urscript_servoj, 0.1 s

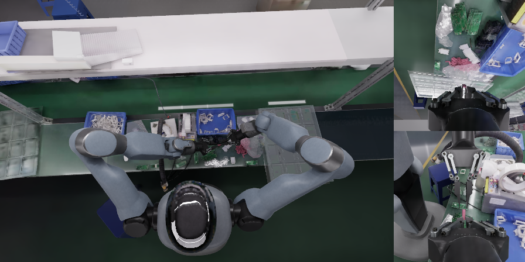R joints -91 -53 29 111 73 28 -46, 338 -164 202, -14 63 -77, 98 22 0, 6. L joints 106 73 -67 -129 66 10 3, 329 -133 216, 17 -75 -64, 97 23 0, 14. Camera 66 -18 1287, 31 -1 -95, -5 -100 0
servoj([-1.5934, -0.9295, 0.5002, 1.9312, 1.2815, 0.4820, -0.8090]) # right
rq_move(241) # right
servoj([1.8480, 1.2656, -1.1704, -2.2428, 1.1565, 0.1696, 0.0530]) # left
rq_move(220) # left

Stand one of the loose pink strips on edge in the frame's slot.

servoj([-1.5909, -0.9320, 0.5008, 1.9329, 1.2802, 0.4827, -0.8100]) # right
rq_move(253) # right
servoj([1.8674, 1.2786, -1.1802, -2.2298, 1.1587, 0.1696, 0.0640]) # left
rq_move(221) # left
